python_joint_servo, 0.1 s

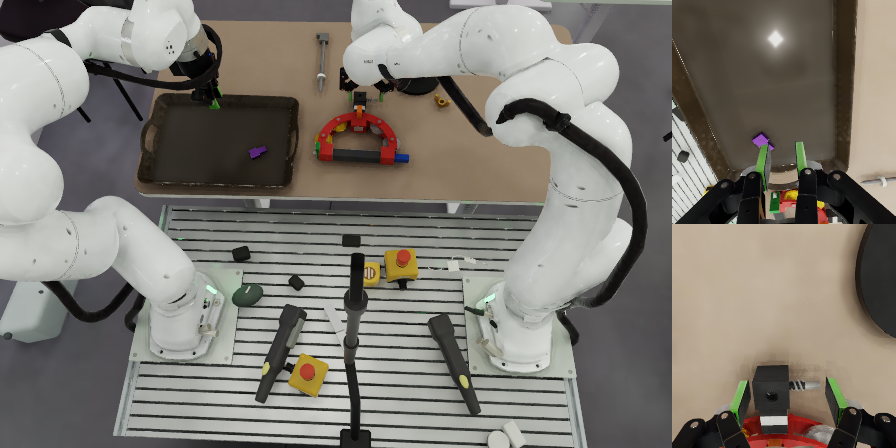R joints 27 25 10 -103 -6 129 43, 529 -30 29, 0 0 -100, -1 -100 0, 78. L joints -39 -26 29 -143 9 121 -100, 415 337 151, 0 -9 -100, 100 -6 0, 29. Camera -313 9 1073, 41 2 -91, 4 -100 -1
right.servo_j([0.475, 0.443, 0.174, -1.796, -0.100, 2.253, 0.745])
right.gripper.move(0.078)
left.servo_j([-0.674, -0.460, 0.511, -2.493, 0.160, 2.116, -1.747])
left.gripper.move(0.029)

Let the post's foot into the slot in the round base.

right.servo_j([0.517, 0.420, 0.152, -1.771, -0.162, 2.248, 0.822])
right.gripper.move(0.038)
